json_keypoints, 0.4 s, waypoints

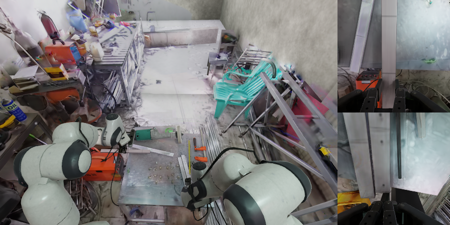R 211 -193 17, -27 -8 -96, 23 -97 2, 1. L 552 299 90, -1 0 -100, -100 0 1, 26. Camera -75 -44 1107, 70 3 -71, 2 -100 -2
{"right": {"points": [243.8, -182.9, 132.0, 208.6, -182.6, 16.8, 213.3, -202.7, 17.2]}, "left": {"points": [553.0, 299.0, 210.5, 529.1, 299.4, 90.7, 575.1, 299.4, 90.3]}}

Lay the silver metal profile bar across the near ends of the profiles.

{"right": {"points": [242.4, -157.7, 126.5, 203.8, -154.7, 12.4, 207.9, -175.2, 12.4]}, "left": {"points": [552.9, 299.4, 210.5, 542.0, 299.4, 90.6, 562.2, 299.4, 90.4]}}
